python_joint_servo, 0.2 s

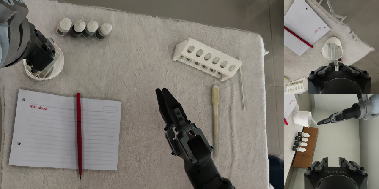R joints -108 52 42 115 -72 27 25, 390 -225 173, 80 60 6, -15 9 98, 29. L joints -36 -60 94 -109 48 -22 31, 458 -42 101, 28 -38 -88, 65 75 -12, 10. Camera 281 24 700, 18 -37 -91, 9 -92 39
right.servo_j([-1.886, 0.906, 0.741, 2.011, -1.254, 0.469, 0.438])
right.gripper.move(0.029)
left.servo_j([-0.631, -1.041, 1.632, -1.909, 0.840, -0.393, 0.539])
left.gripper.move(0.010)

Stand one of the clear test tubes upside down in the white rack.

right.gripper.move(0.028)
left.servo_j([-0.662, -1.020, 1.597, -1.931, 0.809, -0.427, 0.557])
left.gripper.move(0.003)
